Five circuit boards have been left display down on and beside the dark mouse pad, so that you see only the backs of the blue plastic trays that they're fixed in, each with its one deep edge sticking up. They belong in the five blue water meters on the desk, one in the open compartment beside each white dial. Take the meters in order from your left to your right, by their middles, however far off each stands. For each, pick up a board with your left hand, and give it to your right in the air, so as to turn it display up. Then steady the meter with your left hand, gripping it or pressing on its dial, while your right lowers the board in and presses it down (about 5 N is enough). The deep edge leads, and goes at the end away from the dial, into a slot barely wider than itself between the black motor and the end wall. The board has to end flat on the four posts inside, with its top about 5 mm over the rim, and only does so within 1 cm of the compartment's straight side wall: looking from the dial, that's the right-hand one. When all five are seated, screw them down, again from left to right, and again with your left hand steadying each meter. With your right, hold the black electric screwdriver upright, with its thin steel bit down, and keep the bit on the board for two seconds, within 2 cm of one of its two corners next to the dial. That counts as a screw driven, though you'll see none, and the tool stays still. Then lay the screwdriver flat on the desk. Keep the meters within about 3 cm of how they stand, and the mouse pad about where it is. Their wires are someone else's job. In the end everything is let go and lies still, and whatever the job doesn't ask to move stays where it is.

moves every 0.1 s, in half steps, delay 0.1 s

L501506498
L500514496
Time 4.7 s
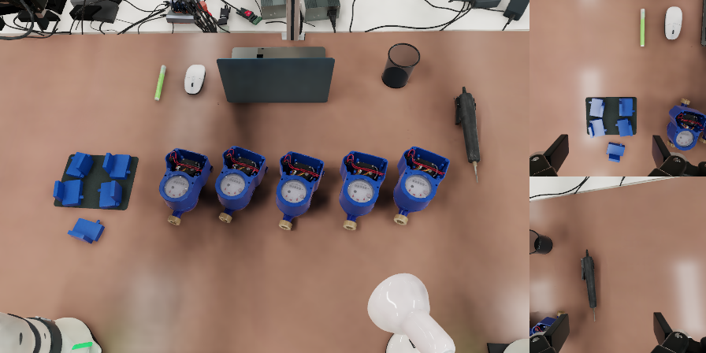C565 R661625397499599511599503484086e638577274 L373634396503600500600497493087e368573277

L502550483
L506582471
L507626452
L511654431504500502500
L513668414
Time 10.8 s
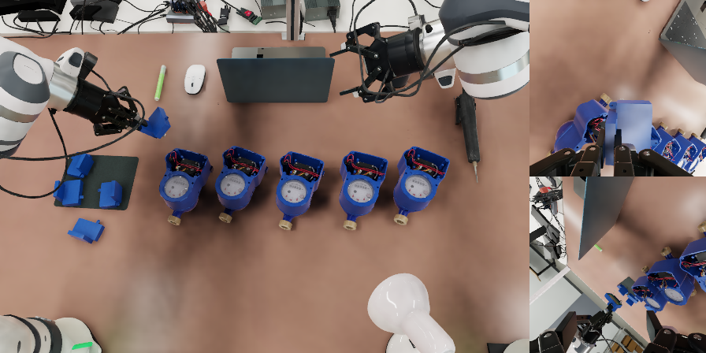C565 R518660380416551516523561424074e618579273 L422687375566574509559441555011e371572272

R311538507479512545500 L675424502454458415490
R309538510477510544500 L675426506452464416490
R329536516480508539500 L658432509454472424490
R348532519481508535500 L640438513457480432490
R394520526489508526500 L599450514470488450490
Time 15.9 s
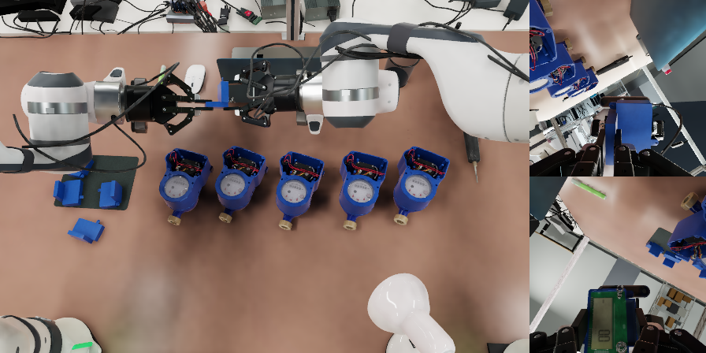C565 R466672381405524517498551414052e599602298 L459672376596524513501450586011e375575282

R500502500500500500460
R500500500500500500460
hold
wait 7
L502502501499500502522
L502502501499500502522
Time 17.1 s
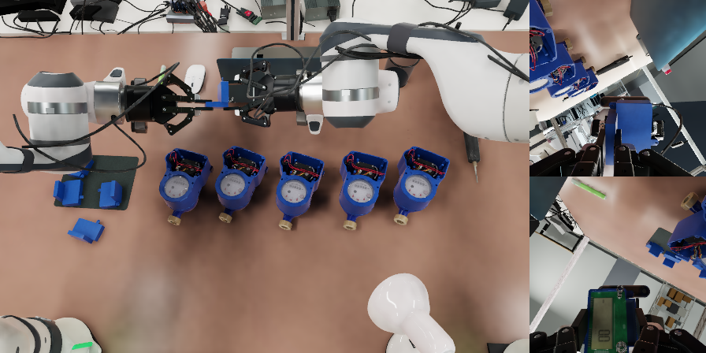C565 R466672381405524517498551414052e599602298 L459672376596524513501450586011e375575282

L502502501499500502522
L500502500500500500512
L498502504
R500496500 L495502504
R500496500 L495502504
L496502503
L495502504
L495502504
L498502504
R503498499 L490500502
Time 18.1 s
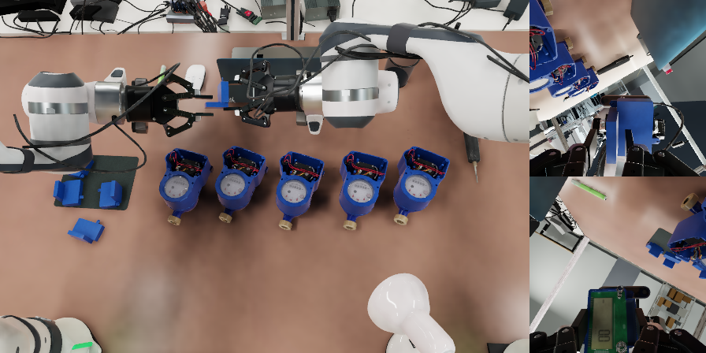C565 R466673381405524517498551414052e599602298 L459672375596524512501450586032e375575282

R504498497 L485498499
R511496497 L463492497
R518494496 L444484491
R520494492505498498490 L442482485497500501500
R521496491509498496490 L449482477496498500500
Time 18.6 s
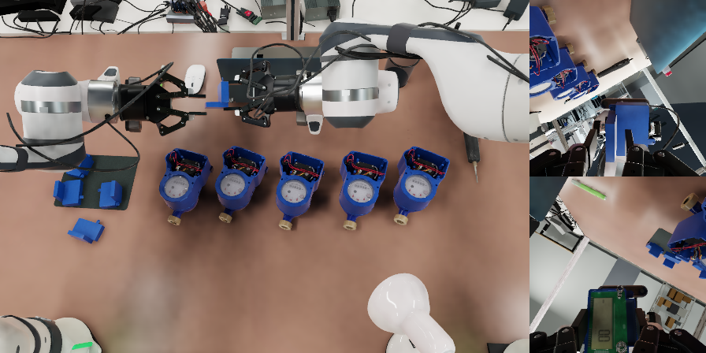C565 R466673381405524517498552415052e599602298 L453673377596525513502450586032e374575281

R514502482528492485490 L464494465488494505500
R509510473543488475490 L475508453482492509500
R502520462562480463490 L476524442476490515500
R495524454573472455490 L473534436474486520500
R489526451581466450490 L473538431472482524500
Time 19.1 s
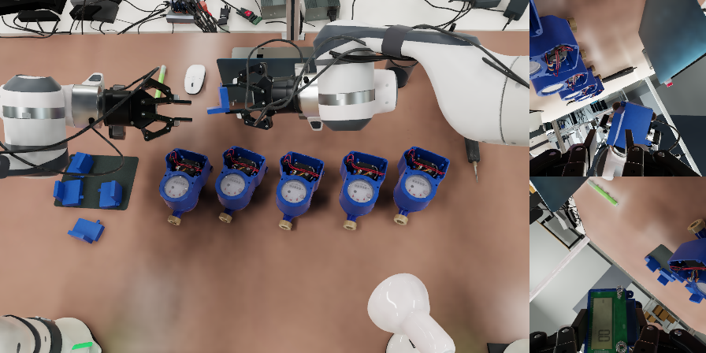C565 R466676379407533518513574434052e597602296 L446676372594532514500460592032e372573276

R490526454583462449490 L475538428469482524500
R491526457583458449490 L474538425469480524493
R491528461582456451490 L474538425472480524493
R494528465580452452490 L473540427472478524484
R494530465578448451490 L473540427472478524491
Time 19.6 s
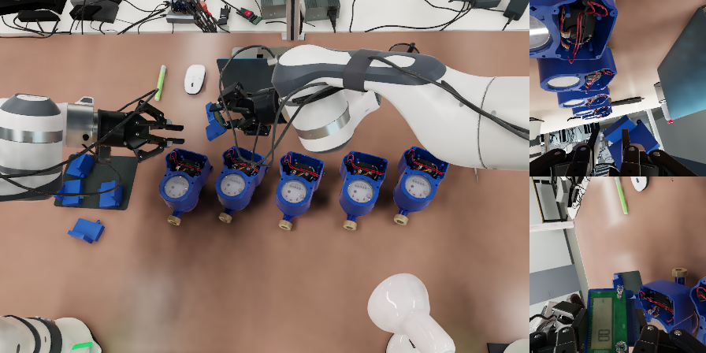C565 R461681371417552517551585489052e590601290 L440686362585549518492478597025e371571266

R496532464576444450490 L473540427473476522482
R496534464573442451490 L472540429474476523490
R499536463569438450490 L472542429474476523488
R501538464567436449490 L474544430477474522500
R502542462563432449490 L476554438481478519500
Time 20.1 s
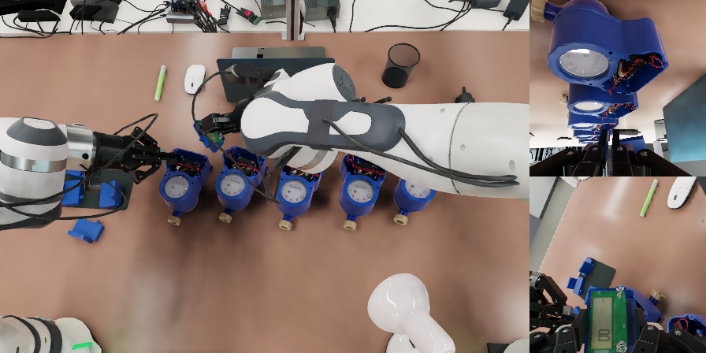C565 R456686365429568518566557549052e583602284 L434695352574564520479494598004e371570259

R502544462559430448490 L481562445484480517500
R500544466556428450490 L491560461490484511500
R497542471551426450490 L500558475493490505500
R495536479542436459490 L507550488496494503496
R497534489532448465490 L509548496499498502514
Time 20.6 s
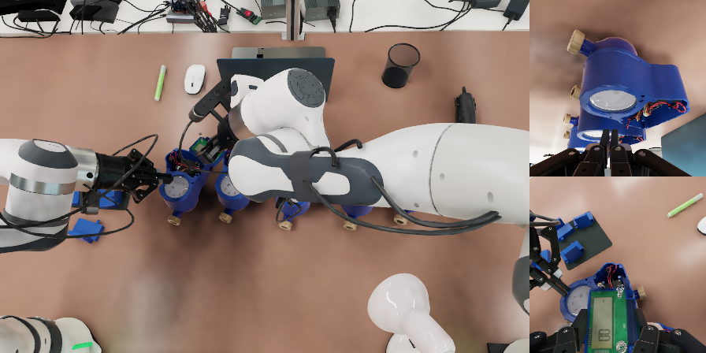C565 R454691357444581516544512589052e578602279 L430704345568570521470500596004e372570258

R500528500519466476490 L510542498
R506524505510480485490 L511536501
R509518509506490489490 L512528504500500500491
R512516511502496492490 L510522503502500501486
R513514509499498493490 L510520503502498501487
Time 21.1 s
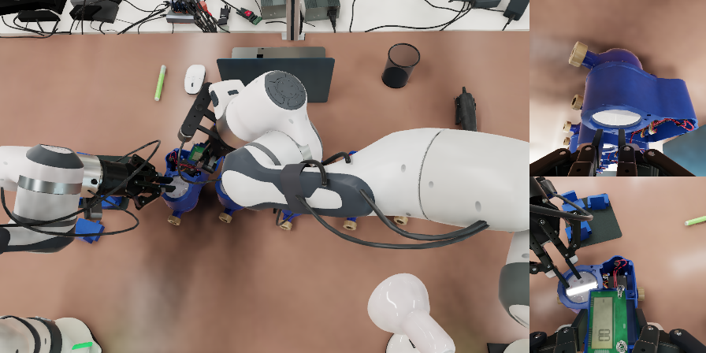C565 R452693356448584517532501595052e576604279 L430709344567571520471500596005e373571263

R512514507499498493490 L508520502
R510512507 L506520501
R504508505 L506520501
R501504503 L504522500
L504522500
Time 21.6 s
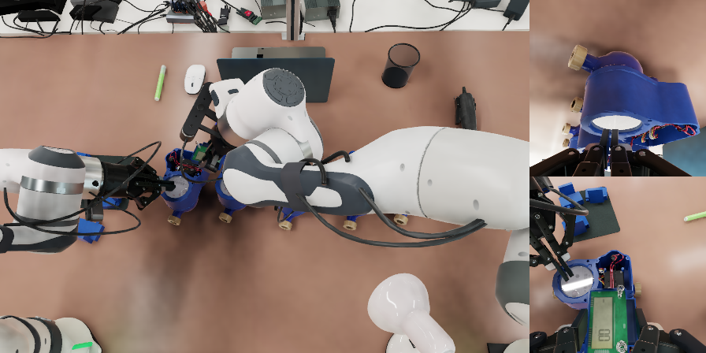C565 R454694357450585516531500595052e576605279 L430710344567571521470500595004e373571264

L504522500
L504522500
L504522500
L502522501
L502520501
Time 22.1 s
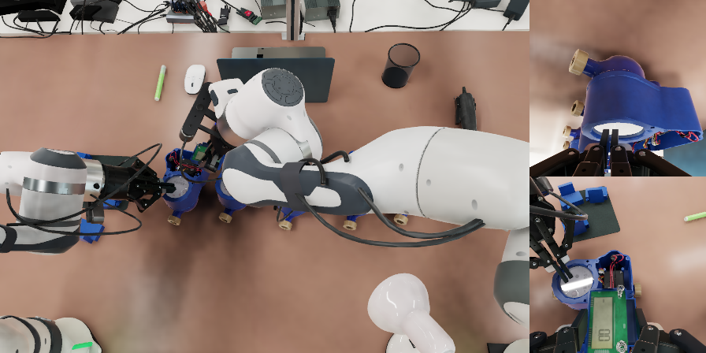C565 R454694357450585516530500595052e576605279 L430712343567571521470500595004e374571266

L502520501
L503520499
L503520499
L503522499
L501522498
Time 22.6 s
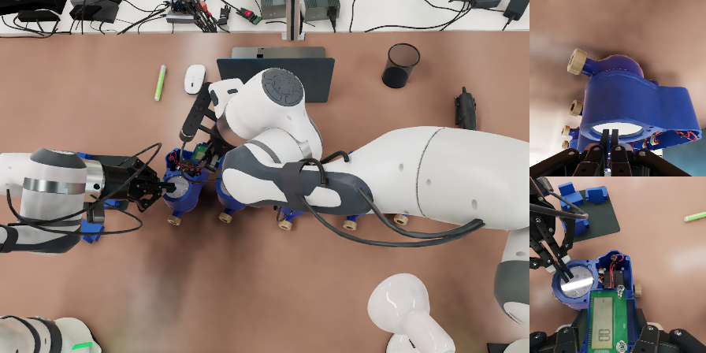C565 R454694357450585516530500595052e576605279 L430712344568570522470499595004e374571266

L502522496
L502522496
L502522496
L502522496
R496502500 L502522496
R491504500 L502522496
R468512506 L502522496
R442520512499498497490 L502522496
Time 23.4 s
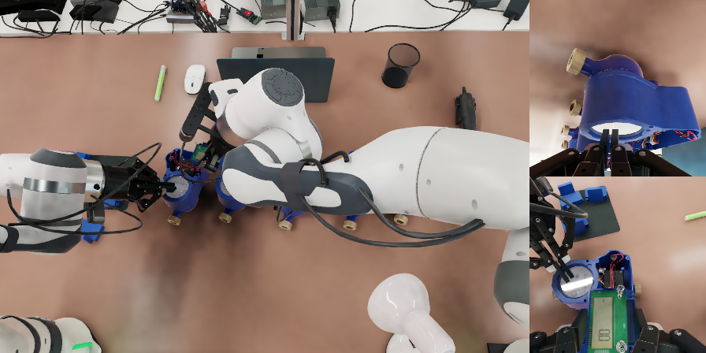C565 R453694357451586516531500595052e574607280 L430712344568570522470499595004e374571266

R416530517 L502522496
R398536523 L502522496
R414532522 L502522496
R427530523502498501490 L502522496
R441522518 L502522496
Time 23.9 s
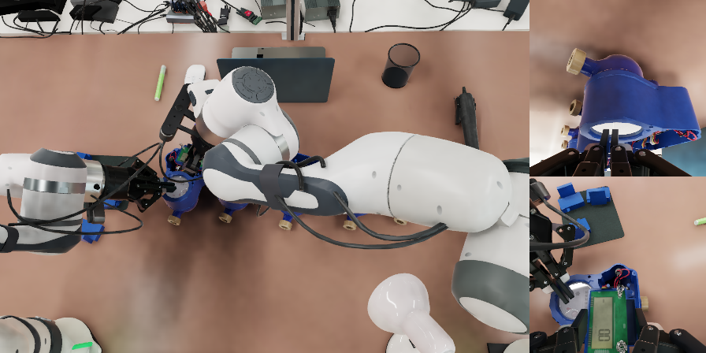C565 R442699359452587514530501595052e569619283 L430712344568570522470499595004e374571266

R457516513 L502522496
R469516511 L502522496
R478526507 L502522496
R486536504 L502522496
R491532504 L502522496
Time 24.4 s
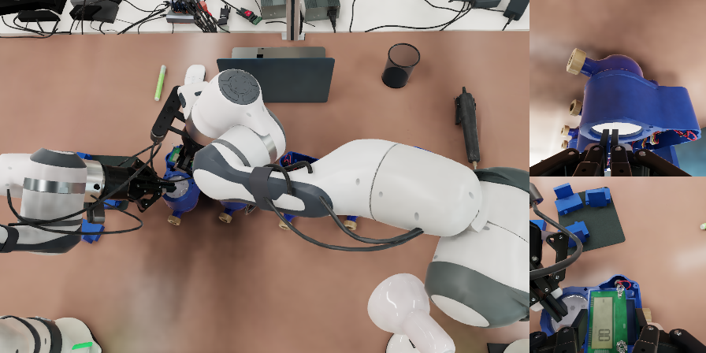C565 R438703360452587513529502596052e565628284 L430712344568570522470499595004e374571266

R491524509 L502522496
R491512513 L502522496
R492504516 L502522496
R493502517 L502522496
R495502518 L502522496
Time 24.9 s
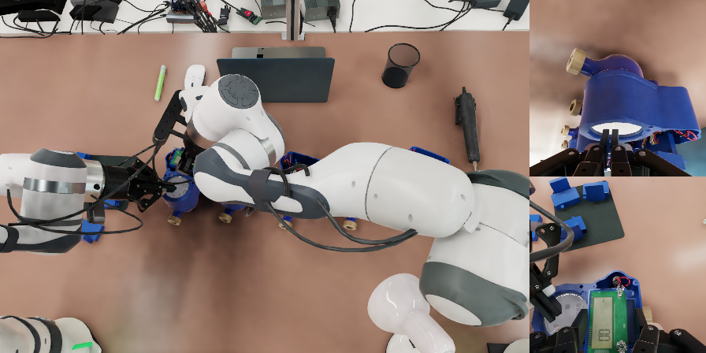C565 R438706361453587513529502596052e565631285 L430712344568570522470499595004e374571266

R495502518 L502522496
R495502518 L502522496
R496504516 L502522496
R497504514 L502522496
R496504512 L502522496
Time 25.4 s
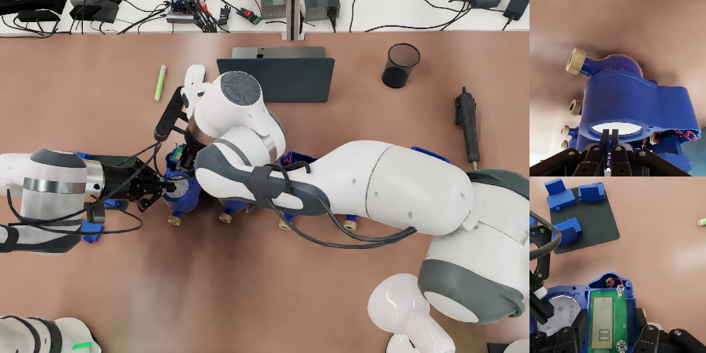C565 R438706363453587514530501595052e565632286 L430712344568570522470499595004e374571266

R495506513 L502522496
R493512514 L502522496
R490520515 L500522496
R490530515 L500522496
R491536513 L500522496
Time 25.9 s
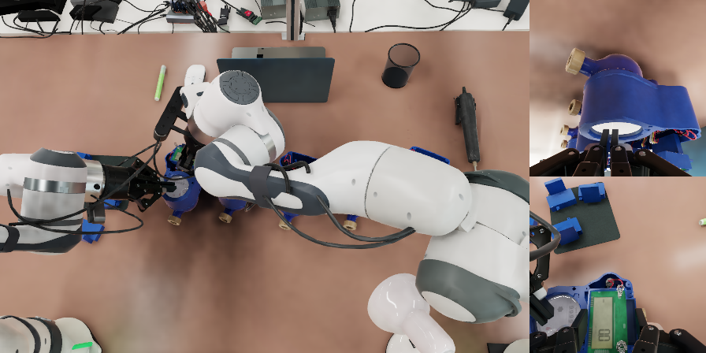C565 R438707364453587513530502595052e565634286 L430712344568570523469499595004e374571266

R493534512 L501522494
R494530508 L499522493
R494524503 L499522493
R492516503 L497522492
R493508501 L497522492
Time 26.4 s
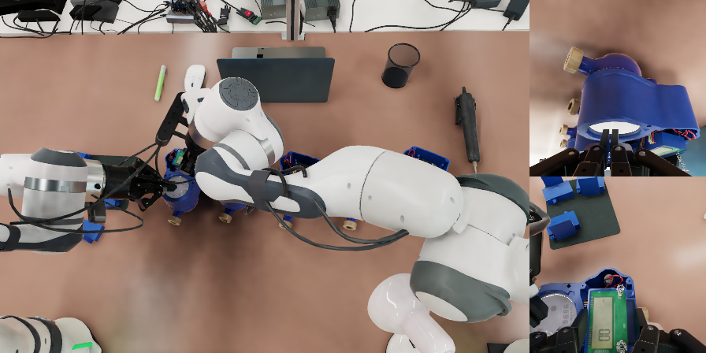C565 R438712363453588513530502595052e564637287 L430712345568570523469499595004e374571266

R494504499 L498522490
R494504499 L498522490
R496504498 L498522490
R496506498 L498522490
R496508498 L498522490
R496510498 L498522490
R496510498 L498522490
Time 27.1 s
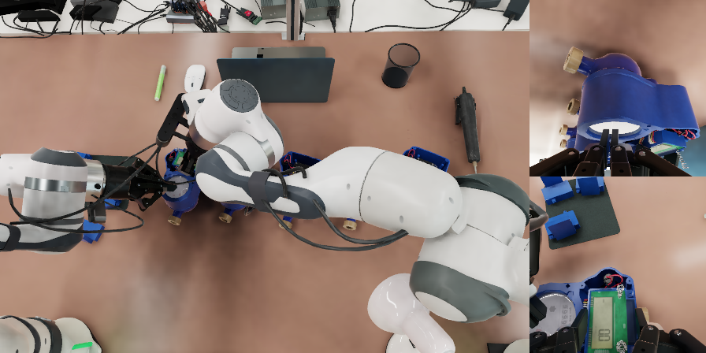C565 R437712364453587513530502595052e564637287 L430712345568570523469499595004e374571266

R496510498 L498522490
R498510499 L498522490
R498510499 L498522490
R498510499 L498522490
R498510499 L498522490
R499508497 L498522490
R501506498 L498522490
L498522490
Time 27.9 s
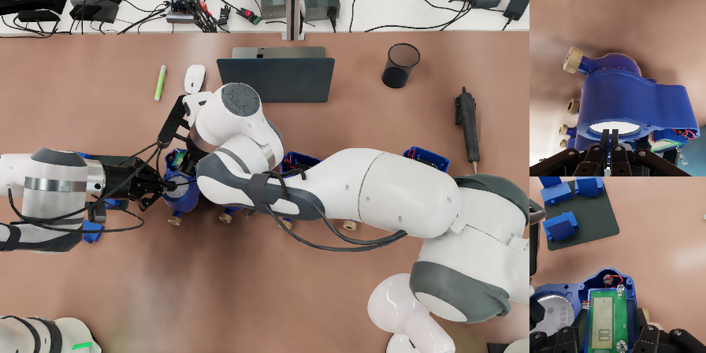C565 R437713364452586514530501595052e564637286 L430712345568570523469499595004e374571266

L498522490
L498522490
L498522490
L498522490
R502494496499500497514 L498522490
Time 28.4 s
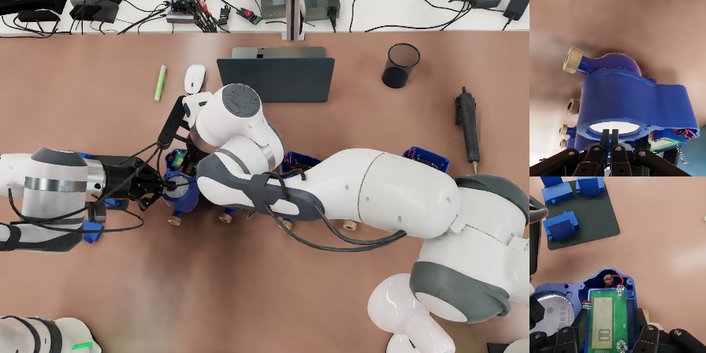C565 R437714364452586515529500596052e564637286 L431712345568570523469499595004e374571267

R502488496 L498522490
R502480496498500499505 L498522490
R502472496 L498522490
R502472496499500497492 L498522490
R504478497 L498522490
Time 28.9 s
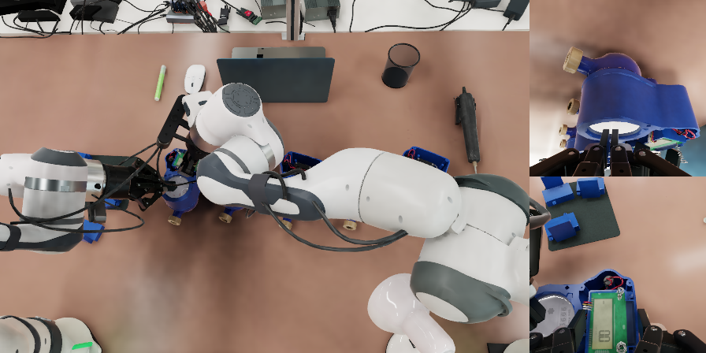C565 R437712364451586515529500596057e564637286 L431712345568570523469499595004e374571267

R505486496 L498522490
R505492496 L498522490
R505494496 L498522490
R505492496 L498522490
R504494497499500497477 L498522490
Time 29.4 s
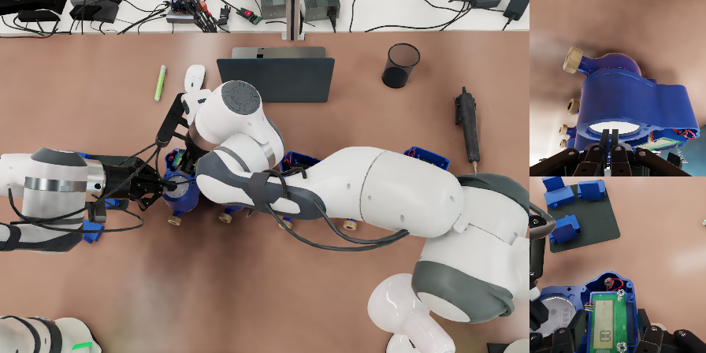C565 R437711364451586514529500596057e564636286 L431712345568570523469499595004e374571267

R503496499499502497477 L498522490
R500506500500502500460 L498522490
R500516500500502500470 L498522490
R498518499500502500477 L498522490
R497520501500502500489 L498522490
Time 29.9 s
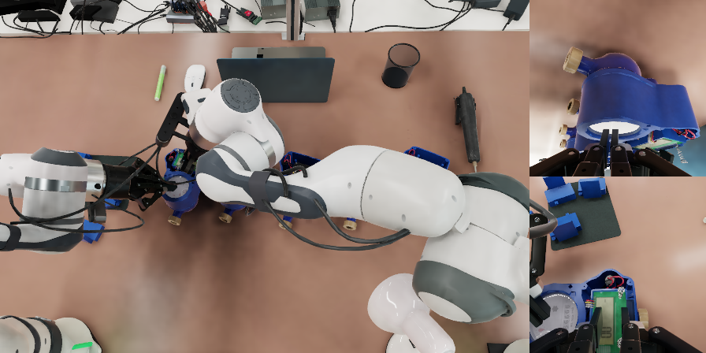C565 R438711363453587514529501596012e564635286 L431712345568570523469499595004e374571266

R495522502 L498522490
R495524502 L498522490
R495526502 L498522490
R495530502 L498522490
R495530502 L498522490
R495528502 L498522490
R495528502 L498522490
R495528502 L498522490
R495528502 L498522490
R495528502 L498522490
R495528502 L498522490
R495528502 L498522490
R495520502 L498514490
R495512502 L498508490
R506484497 L497480489
R520456492 L497450489
R550430481 L482426486497506505496
R579406469 L472402485500506504514
R593406461 L428410473503514506500
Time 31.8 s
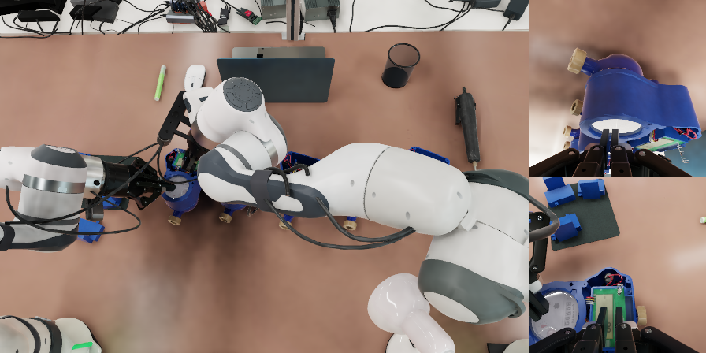C565 R440706363452586515530500595012e567627285 L429709345566573518473501596001e372571263

R598416456 L389428457505520507500
R575444460497498501513 L346456440503530506500
R549468467497498501513 L323474428501534507495
R524488476498498504530 L315486426501538507508
R505496487499498506519 L317490427503540508509
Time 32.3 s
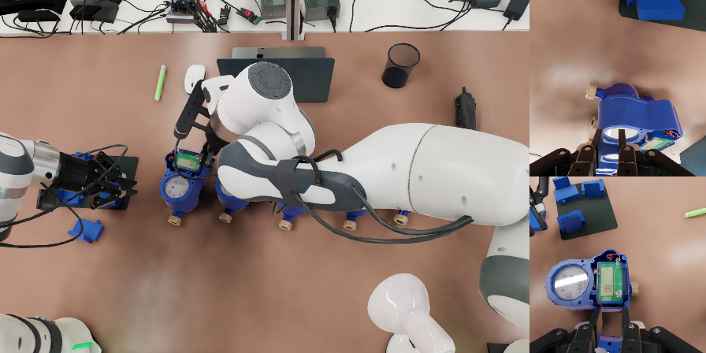C565 R453696358455588515530499595025e574609281 L402705338562578506493499600014e367570251

R495496493499498506535 L323494429503544508522
R493492496499498506523 L325496433501544507511
R492488498499498506531 L337506444501542507509
R493486501499498506520 L344524452496540507500
R496490500498500504513 L384542464495534504500
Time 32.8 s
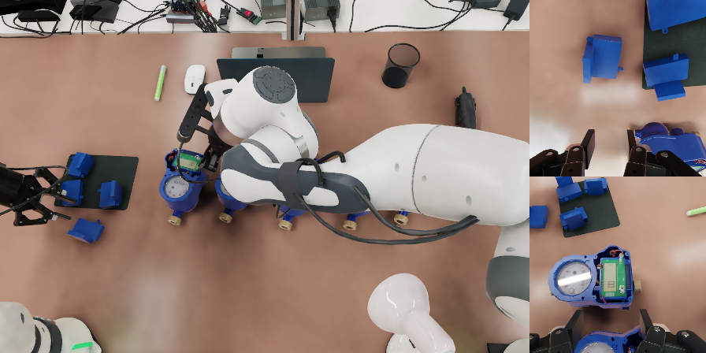C565 R453696358453587515529500596069e575607281 L367707326557582492519496598037e363571252

R498492499499500502505 L417554472492526503500
R499496497 L455546483491518500500
L476532490493512501500
L485514494496508503500
L490498497
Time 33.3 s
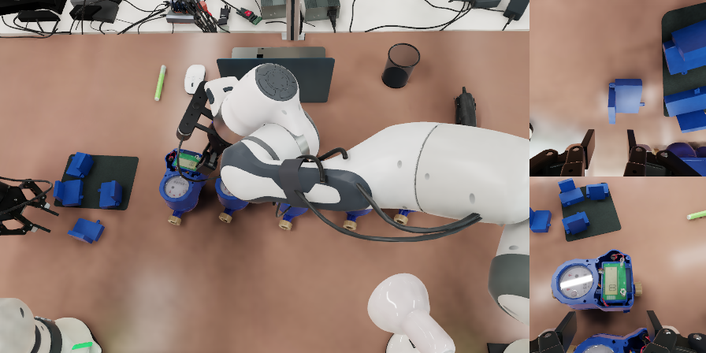C565 R453695357452587514529500596074e575607281 L358715323556582484529499596037e360571264

L494490499
L495486497
L495488497
L497488496
L499488497
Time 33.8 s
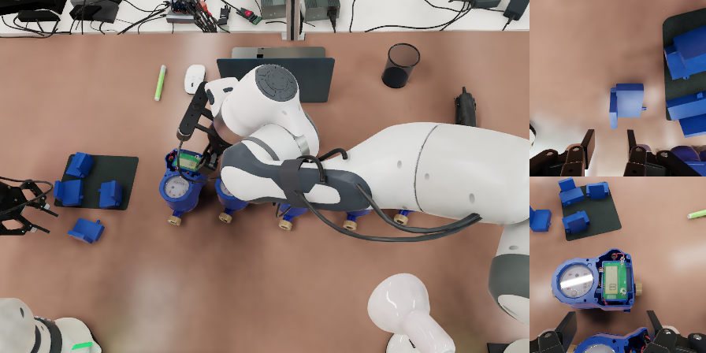C565 R453695357452587514529501596074e575607281 L357716323555582483531500595037e359572266

L502488496
L504488497
L505490496
L505494494
L506498492
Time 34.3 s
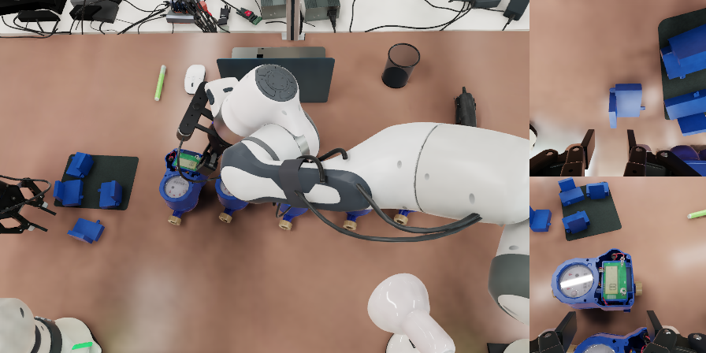C565 R453695357452587514529501596074e575607281 L356715324554583484531499595037e360571264

L504500493
L503502495
hold
hold
hold
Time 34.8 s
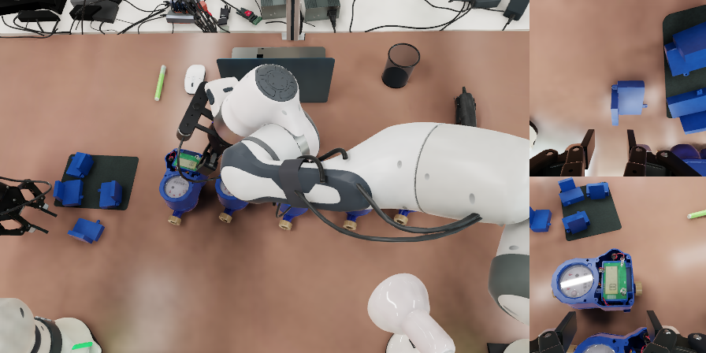C565 R453695357452587514529501596074e575607281 L357715323554582483530499595037e360571264

hold
L500504500
L502506501
L513526498
L522544496
L537572494500498500500
L548596496
L549604497
L543604496
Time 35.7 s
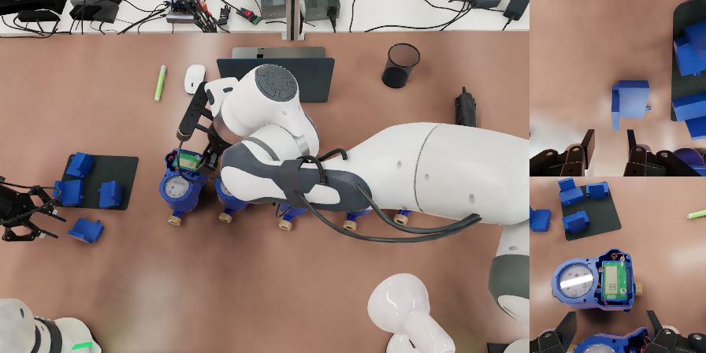C565 R453695357452587514529500596074e575607281 L363722320555582485528499596037e360572267

L530582500499502502495
L516562504
L507544508502502501487
L503530511502500501491
L501524514503500499485
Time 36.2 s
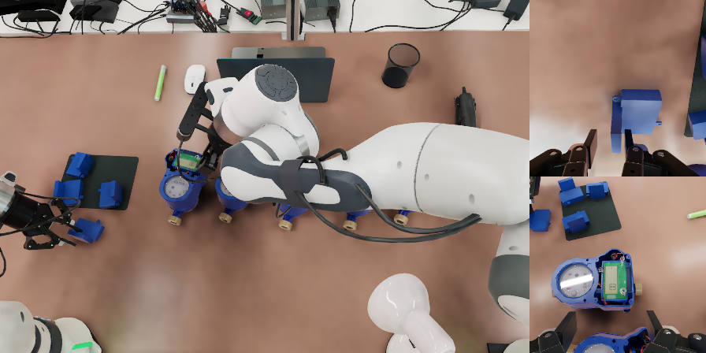C565 R453695357452587514529500596074e575607281 L367730318555582483529501596028e359574276

L501524514502500501493
L501524514502500501488
L502524513502502501494
L502524510502502501488
L502520505500502500493
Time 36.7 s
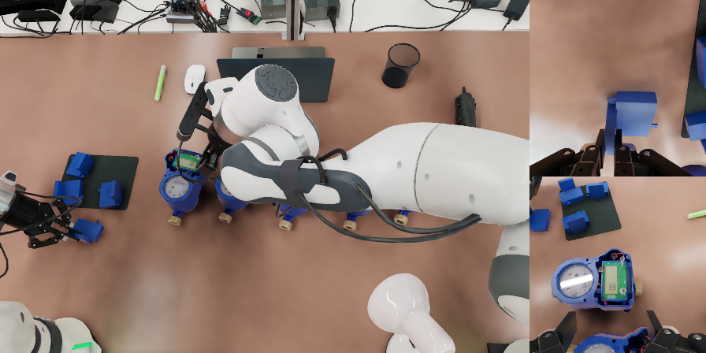C565 R453695357452587514529500596074e575607281 L367731320555582484528499596011e359574277

L501520503500502500494
L501520503500502500494
L501520503
L501520503
L501520503
L501520503
L501520503
L501514503499500502490
L501508503
L501478503
L501450503
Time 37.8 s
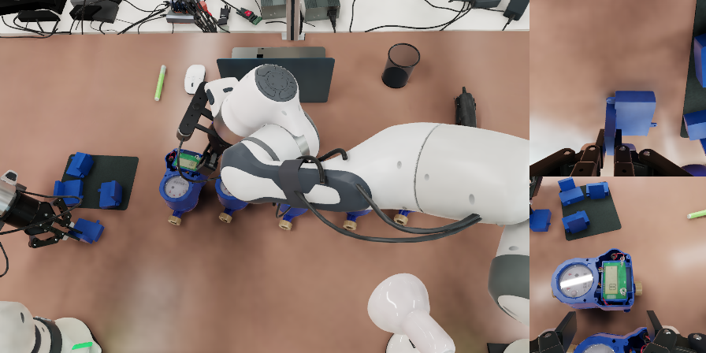C565 R453695357452587514529500596074e575607281 L367731320555582484529499596011e360574276

L504406505500502500490
L509364505
R506496505495508506500 L535338519504508488490
R513492509491516513500 L558330528507514479490
R530482520481534528500 L597352544509524466490
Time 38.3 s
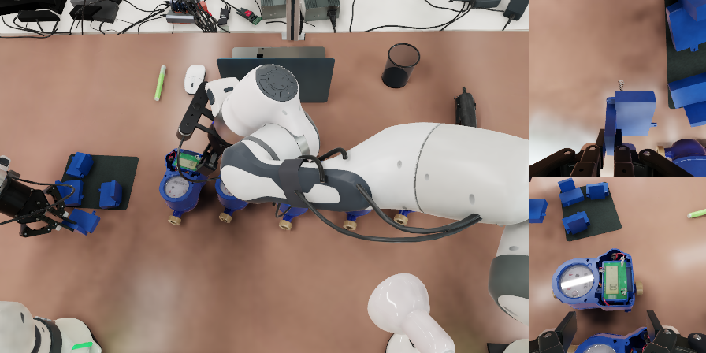C565 R453695357451586513532503595074e577606282 L372712324559579482533497594011e362571265

R543472530470548541500 L627382560507534456490
R559466533458558550500 L654418576510540447490
R569460536451562555500 L666444587511542440490
R575456537445560557500 L668466593513542437490
R575452537442556558500 L664478597512540434490
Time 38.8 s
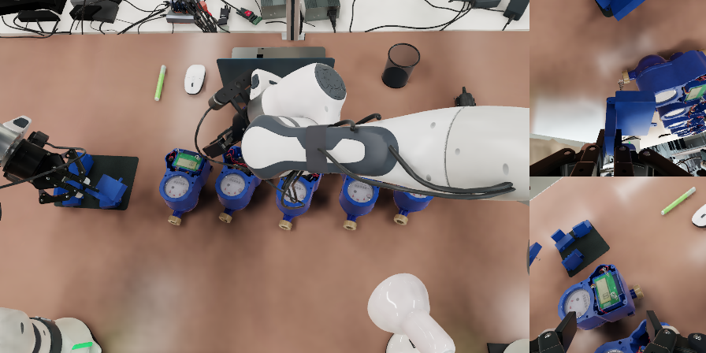C565 R462690364430570513556542571074e587601287 L400691336577558475548474584011e364572267

R573452538438552558500 L661480603515536433490
R570450543434548556500 L660478604516534431490
R567450549430544556500 L659472606519528429490
R563450551426540558500 L660468604522526428490
R561450552423534561500 L660466604523520426490
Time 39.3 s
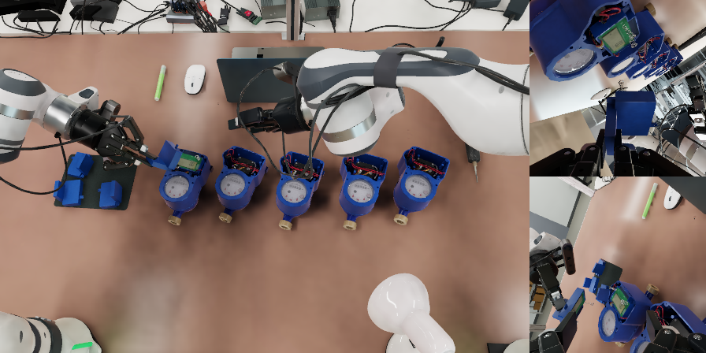C565 R476682369413547513549584524074e606597297 L433685353590525463544443569011e369582295

R560450554420532562500 L658464603523518426490
R559450556417526563500 L658464603523512426490
R557448555413522563500 L655464604526510425490
R550452551421514556500 L636470594522506432490
R543454547429510549500 L616474584518504440490
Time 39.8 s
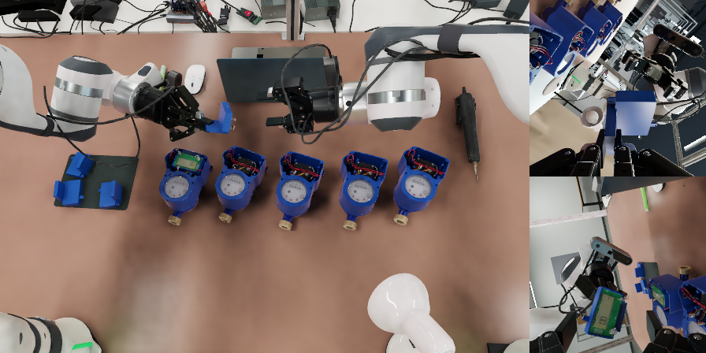C565 R488676376402518510515595471074e620599303 L465677370590491459517418555011e375600316

R527462539450508535500 L575484564513502457490
R515466531466506525500 L541488546509500471490
R504472522481504515500 L511490531505500482490
R500474518488502510500 L497488519503500490490
R500474521492502507500 L492488511502500492490
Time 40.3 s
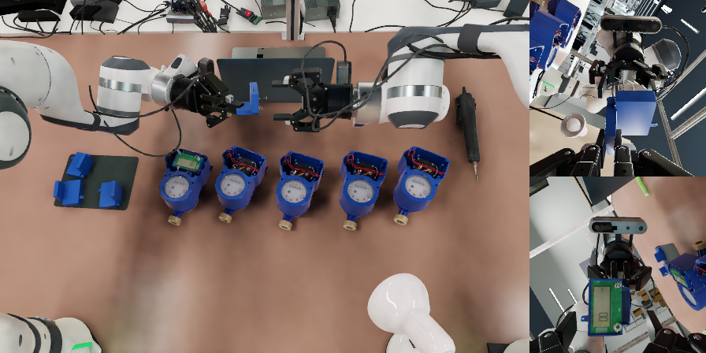C565 R491674378401508509502588452074e626602306 L476676377588478457503414551011e378613325

R502476522494504508500 L491488509501500494490
R504478522495504506500 L492490507
R506480523496504507500 L492492507
R503486520497502505500 L492494507
R501494516 L493498505
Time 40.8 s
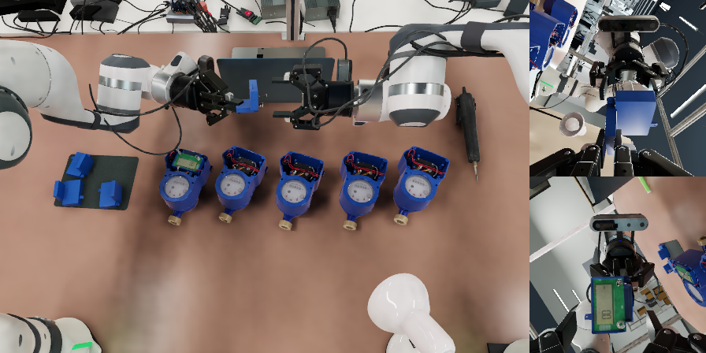C565 R492671379401506510500587450074e627602306 L475675377587477457502414550011e378613325

R495498509 L495500504
R494502503
R494502499
R496502498
hold
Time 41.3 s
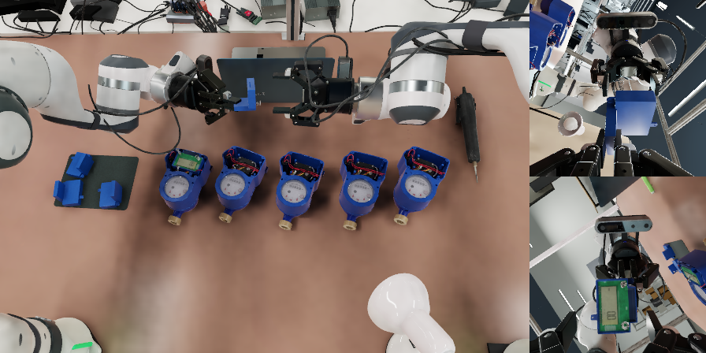C565 R491671381401504511498586449074e627603307 L474675378587475457500414551011e378614326

hold
R497502496
hold
hold
hold
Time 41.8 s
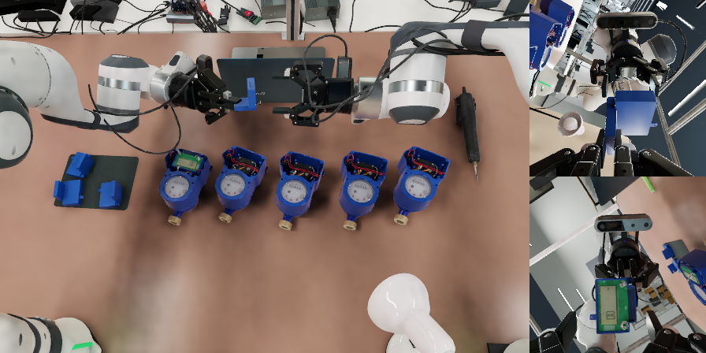C565 R491671381401504510498586449074e627603307 L474675378587475457500414550011e378614326

hold
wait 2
R499502502
R493502501
R473504504501502498500
R456508506
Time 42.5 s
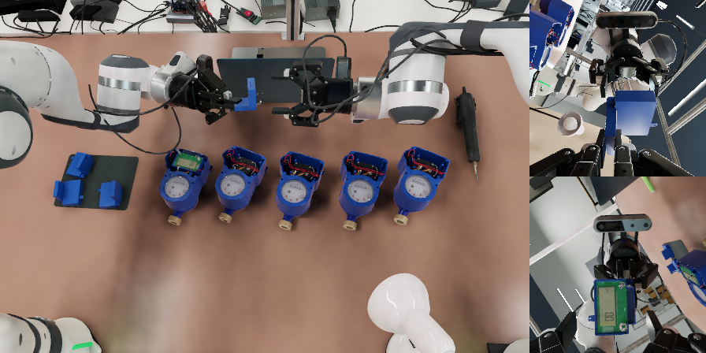C565 R490671381401504510499587450074e626604308 L475675378587475457500414550011e378614326

R445510510503504499500
R439514513
R455514517
R472512519502506501500
R488510519502506501500
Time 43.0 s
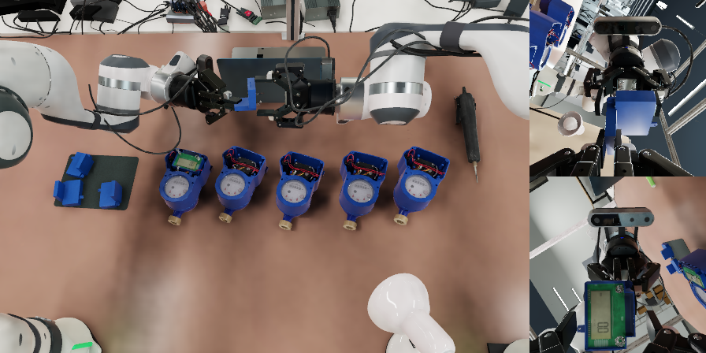C565 R481672380401506509500587451074e621606309 L475675378587475457500414550011e378614326

R498506517502506501500
R501504514502506501500
R502504510
R501504507
R499504506
